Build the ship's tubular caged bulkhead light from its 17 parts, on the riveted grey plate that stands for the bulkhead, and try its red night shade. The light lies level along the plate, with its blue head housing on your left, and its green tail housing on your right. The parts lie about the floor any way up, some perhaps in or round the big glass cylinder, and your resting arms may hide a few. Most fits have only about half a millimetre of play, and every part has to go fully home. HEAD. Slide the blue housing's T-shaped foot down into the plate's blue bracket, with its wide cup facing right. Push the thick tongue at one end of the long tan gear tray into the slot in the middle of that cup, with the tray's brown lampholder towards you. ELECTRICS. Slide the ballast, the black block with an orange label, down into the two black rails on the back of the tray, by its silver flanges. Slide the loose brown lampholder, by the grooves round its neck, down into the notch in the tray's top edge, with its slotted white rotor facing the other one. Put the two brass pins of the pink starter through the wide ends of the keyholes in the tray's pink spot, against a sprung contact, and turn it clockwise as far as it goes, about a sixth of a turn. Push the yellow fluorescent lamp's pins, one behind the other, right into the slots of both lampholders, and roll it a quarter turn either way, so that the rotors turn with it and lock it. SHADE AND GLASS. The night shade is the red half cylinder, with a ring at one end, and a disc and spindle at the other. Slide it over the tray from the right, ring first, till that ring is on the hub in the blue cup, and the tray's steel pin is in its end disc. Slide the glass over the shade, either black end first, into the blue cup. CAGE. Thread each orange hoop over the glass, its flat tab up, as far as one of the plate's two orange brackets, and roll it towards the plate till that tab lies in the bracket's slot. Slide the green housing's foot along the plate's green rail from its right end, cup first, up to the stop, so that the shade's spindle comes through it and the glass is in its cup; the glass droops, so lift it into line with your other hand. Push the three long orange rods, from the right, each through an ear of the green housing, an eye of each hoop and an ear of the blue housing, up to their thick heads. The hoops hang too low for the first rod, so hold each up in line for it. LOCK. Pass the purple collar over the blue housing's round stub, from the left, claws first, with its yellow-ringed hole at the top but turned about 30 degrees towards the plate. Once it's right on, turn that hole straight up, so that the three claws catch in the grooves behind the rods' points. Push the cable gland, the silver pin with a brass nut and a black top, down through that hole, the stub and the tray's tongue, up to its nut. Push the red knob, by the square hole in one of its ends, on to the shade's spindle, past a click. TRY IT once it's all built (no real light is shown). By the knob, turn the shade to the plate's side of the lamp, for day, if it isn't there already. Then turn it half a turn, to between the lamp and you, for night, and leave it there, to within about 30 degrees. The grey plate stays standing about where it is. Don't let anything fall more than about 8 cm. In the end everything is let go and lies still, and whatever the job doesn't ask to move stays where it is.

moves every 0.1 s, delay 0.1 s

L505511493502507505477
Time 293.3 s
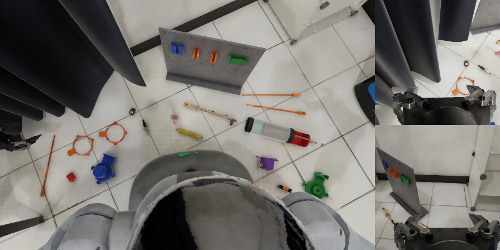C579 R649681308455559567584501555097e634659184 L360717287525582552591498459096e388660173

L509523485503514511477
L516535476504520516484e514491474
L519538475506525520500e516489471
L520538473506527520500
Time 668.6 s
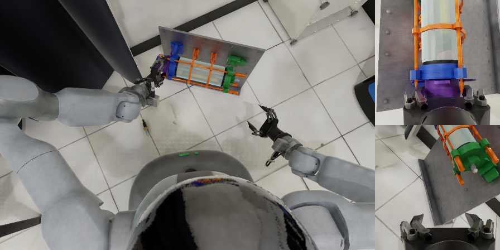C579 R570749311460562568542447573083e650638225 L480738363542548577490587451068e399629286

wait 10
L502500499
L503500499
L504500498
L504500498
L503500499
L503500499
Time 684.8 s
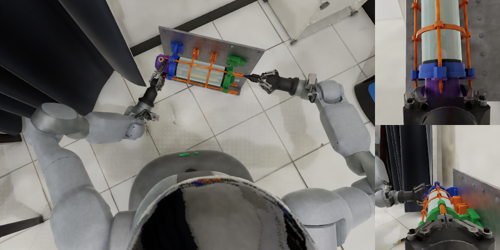C579 R557722342405515526527505596000e636676237 L480737363546489588504599510073e405665280

R548509489501505494500 L486501484
R538528484505512485500 L480504475e476504477
R524545481509518477500 L478504471e472505472
R504548471508516475500 L471514468493500507500
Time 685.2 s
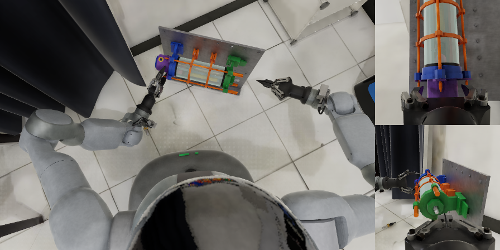C579 R573734336416530544544490589000e642666228 L476738352546489588504599510077e399664274

R496543476509516475500 L471521465489504513500
R490539478508514478500 L472528470484507519460
R488537479507513482500e492513476 L477536476480509523460e474456492
R489529484505510487500e488523477 L479533482480509524460e480455495
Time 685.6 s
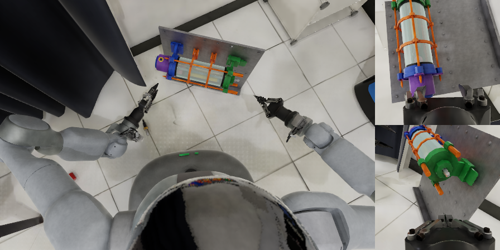C579 R572750329439546565554464576000e645657219 L468750339554518582482598490057e390655270

R490522489504508491500 L478535483479509524477
R496510496503504496500 L481534483479510524489
R497506495 L479534483480510525500
R502502499 L480535481480511525500e516472521
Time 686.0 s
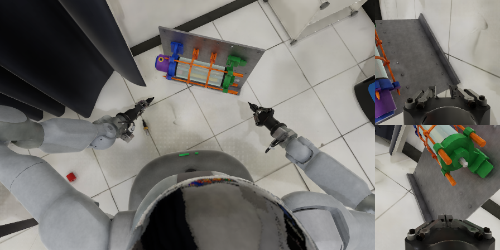C579 R568757325450548572556454569000e642665212 L460768329549566557442573464026e390637275

R503502500 L479535481479511525500e522480524
R503501500 L478536481480510525500
R503501500 L477536483481510526500
R502501500 L477534482481509524500
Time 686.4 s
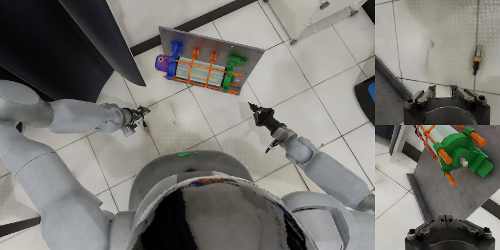C579 R568757325450548572556454569000e641665212 L453782320530592527418539458026e399631285

L478530486483508521500e538513523
L481524490488506516500e527517514
L487518495492504512500
L493509500496501506500
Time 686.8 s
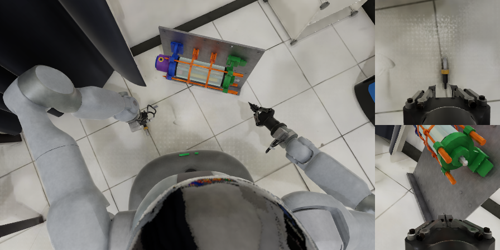C579 R569757325450548572556454569000e641665212 L447794312505600501407505464026e414635295

L497502504
L496499504
L498498502
L498498502
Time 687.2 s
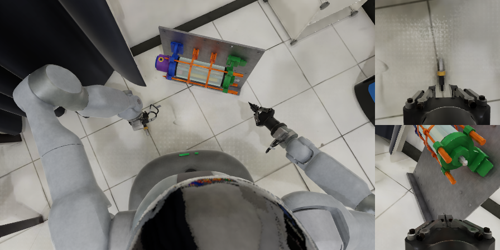C579 R569757325450548572556454569000e641665212 L446796311502600498406501465026e417637297

L498499503
L499499503
L499499502
hold
hold
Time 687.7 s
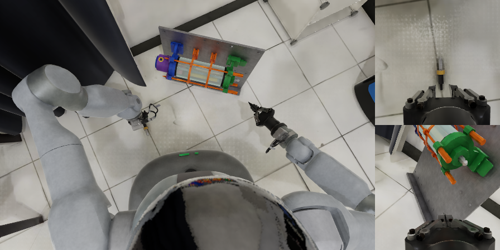C579 R569757325450548572556454569000e641665212 L445796312502600499407501464026e417638296

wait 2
L501514501
L501528501
L500533499
L499530501
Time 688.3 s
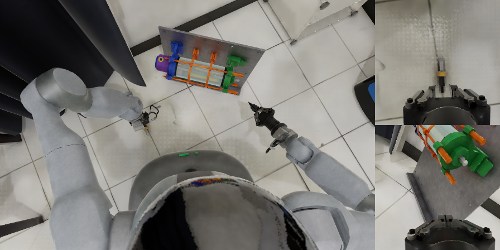C579 R569757325450548572556454569000e641665212 L446804312502600498407501464026e419644296

L499524503e502524495
L500519502e500520495
L499513501
L499510501
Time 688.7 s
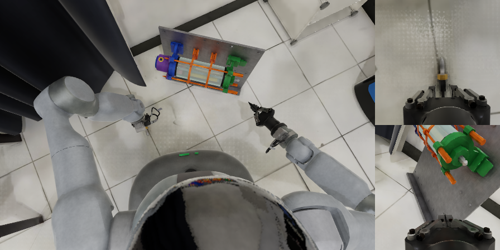C579 R569757325450548572556454569000e641665212 L445812312502600499407501463026e420652295

L501508501
L501507500
L501504499500501500474
L501501499500501500474
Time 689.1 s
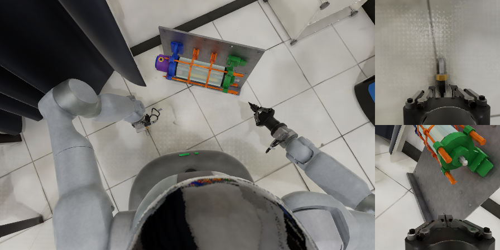C579 R569757325450548572556454569000e641665212 L445815312502600499407501464020e421654295

L501500500500501500485
L501501500500500500487
L501501500500500500487
L501500500500500500487
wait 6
L499488499
L499476499
L502458506504503499490
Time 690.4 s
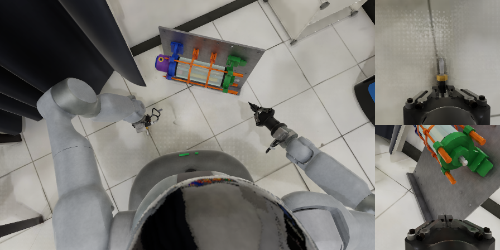C579 R569757325450548572556454569000e641665212 L446810313502600499407502464014e418649295

L506448509508506497490
L511442513512509494490e466455490
L514442514515511493490e462460483
L517442516517512492490
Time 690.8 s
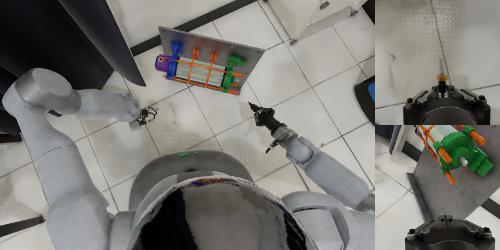C579 R569757325450548572556454569000e641665212 L448787320508598517403512477014e409633292

L521442517518514491490
L517443518520515491490
L516444519521515491490e468477473
L515445519522515491490e467485469
